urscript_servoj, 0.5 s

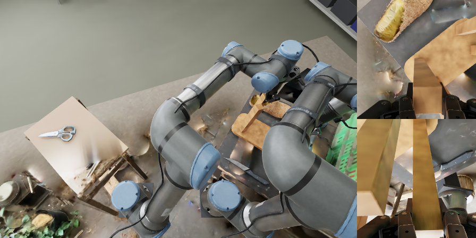R joints -133 -99 -89 -112 108 24, 265 -518 683, -16 55 -82, -95 -30 -2, 32. L joints -135 -123 -58 -84 88 27, 428 -426 692, 4 -10 -99, -95 -30 -1, 32. Camera -88 -24 1460, 47 1 -88, 0 -100 -1
servoj([-2.3222, -1.7318, -1.5618, -1.9526, 1.8763, 0.4206]) # right
rq_move(163) # right
servoj([-2.3570, -2.1386, -1.0126, -1.4584, 1.5353, 0.4699]) # left
rq_move(163) # left

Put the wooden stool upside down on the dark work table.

servoj([-2.3231, -1.7330, -1.5641, -1.9506, 1.8765, 0.4206]) # right
rq_move(237) # right
servoj([-2.3584, -2.1407, -1.0129, -1.4547, 1.5370, 0.4695]) # left
rq_move(237) # left
